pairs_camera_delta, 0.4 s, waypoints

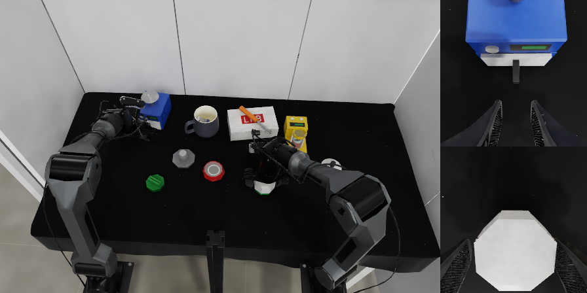R 137 111 1035, -1 45 90, 100 -5 4, 76. L -267 -54 1143, 10 10 99, 98 16 -12, 27. Camera 961, 0 -58 -81

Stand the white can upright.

R: position x=+3 y=+0 z=+3 rotation rx=+0.9 ry=+0.4 rz=+0.3 grip=-23 | L: position x=+0 y=+0 z=+0 grip=-1
